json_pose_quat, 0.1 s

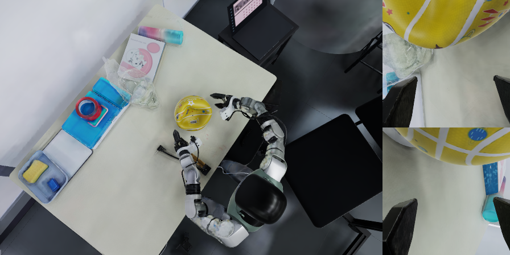R 354 -316 83, 85 20 -49, 51 -9 85, 64. L 392 -73 82, 71 -51 -48, -52 7 -85, 64. Camera 194 104 1284, 14 -20 -97, -82 -58 0
{"right": {"position": [0.354, -0.316, 0.083], "rotation": [0.273, 0.602, 0.618, 0.425], "gripper": 0.064}, "left": {"position": [0.392, -0.073, 0.082], "rotation": [0.175, -0.484, 0.711, -0.479], "gripper": 0.064}}

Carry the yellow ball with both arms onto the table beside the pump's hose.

{"right": {"position": [0.357, -0.316, 0.087], "rotation": [0.277, 0.601, 0.615, 0.428], "gripper": 0.063}, "left": {"position": [0.394, -0.077, 0.089], "rotation": [0.181, -0.477, 0.711, -0.484], "gripper": 0.063}}
